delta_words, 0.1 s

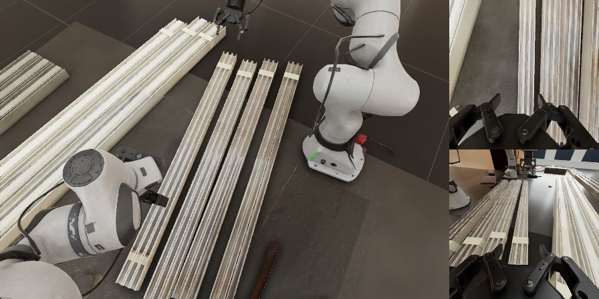R 12 751 932, -25 63 -73, -96 -5 29, 88. L -226 736 228, 3 99 16, 95 2 -30, 88. Camera 886, 0 88 47, 100 0 0

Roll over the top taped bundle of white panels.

R right 4 down 4 near 10 tipnear 2 cw 1 tipright 2 open 1 L right 1 up 2 near 7 tipnear 1 cw 1 tipright 1 close 1
